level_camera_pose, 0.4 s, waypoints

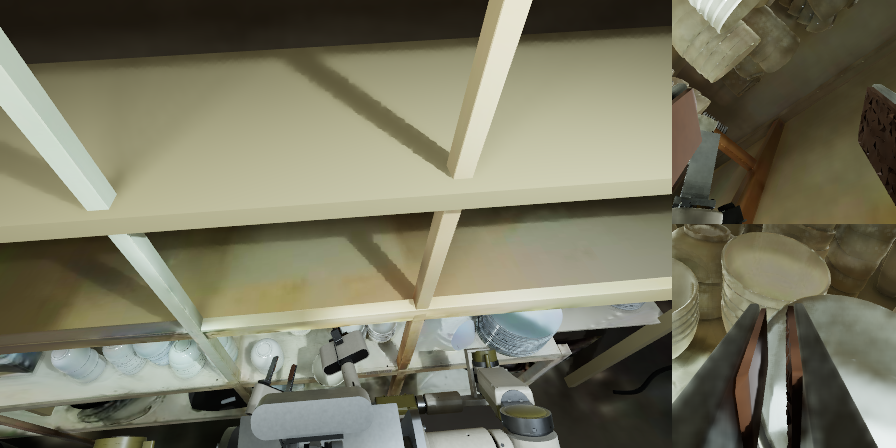R -32 1118 505, -20 40 90, 91 -27 32, 7. L -203 1134 378, 19 0 98, -73 -67 15, 67. Camera 1289, -2 75 66, 100 3 0
R492779376480540590591473532007 L449784344519500598427433515067

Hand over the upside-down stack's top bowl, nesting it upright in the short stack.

R493783378480540590591473532000 L447783343519500598427433514066
